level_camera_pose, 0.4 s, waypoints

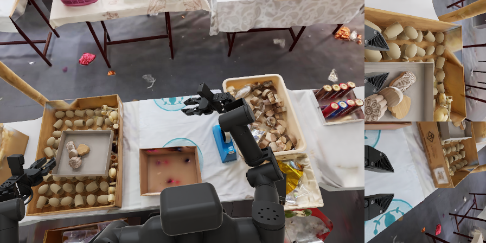R -2 956 512, -76 61 23, 30 1 95, 37. L -633 985 251, -1 71 71, 100 1 1, 38. Camera 1185, -2 91 41, 100 2 0
R500739378424561523530501595037 L342746313499571571600501501038

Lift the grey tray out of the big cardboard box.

R500739378424561523530501595038 L342748314499571571600501501038
